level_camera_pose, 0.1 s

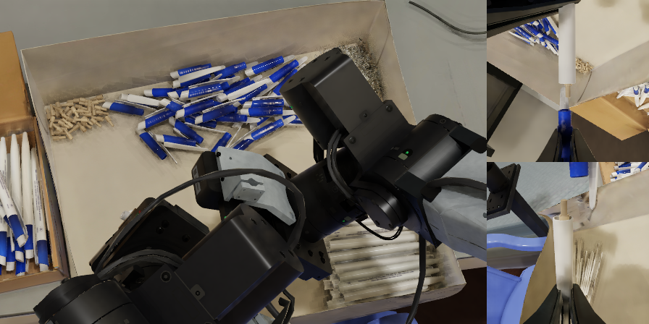R -23 717 128, -77 53 -35, -18 35 92, 8. L -84 648 142, -17 78 61, -65 37 -66, 9. Camera 856, 0 96 29, 100 0 0
R494679282423553465482535592008 L479662285483578561435537434009

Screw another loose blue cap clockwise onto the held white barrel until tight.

R494678281422551464480535592000 L480663284484580558436536433000
